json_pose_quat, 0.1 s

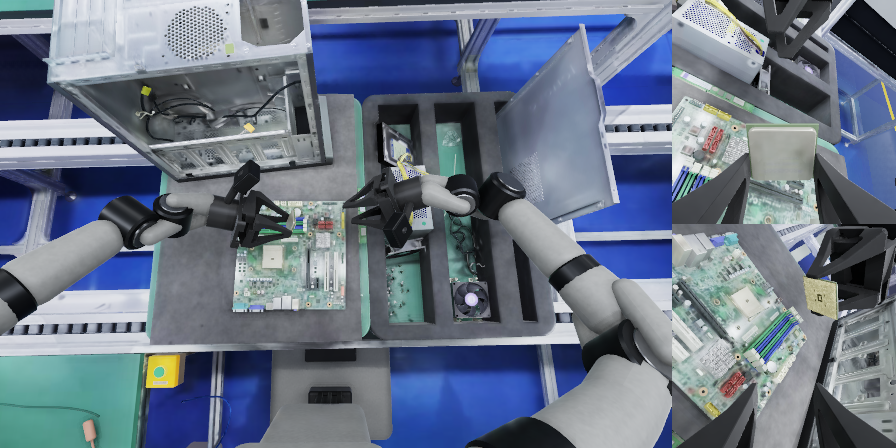R 430 -65 150, -14 89 -43, 60 43 68, 35. L 407 61 147, -11 -91 -41, -84 -14 53, 39. Base. Camera 260 -39 770, 23 1 -97, -1 -100 -1
{"right": {"position": [0.430, -0.065, 0.150], "rotation": [0.228, -0.234, -0.814, -0.481], "gripper": 0.035}, "left": {"position": [0.407, 0.061, 0.147], "rotation": [0.498, 0.720, -0.428, 0.221], "gripper": 0.039}, "base": [0.000, 0.000, 0.000]}

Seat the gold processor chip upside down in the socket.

{"right": {"position": [0.436, -0.070, 0.147], "rotation": [0.211, -0.227, -0.850, -0.427], "gripper": 0.026}, "left": {"position": [0.399, 0.067, 0.138], "rotation": [0.454, 0.734, -0.467, 0.194], "gripper": 0.035}, "base": [0.000, 0.000, -0.001]}
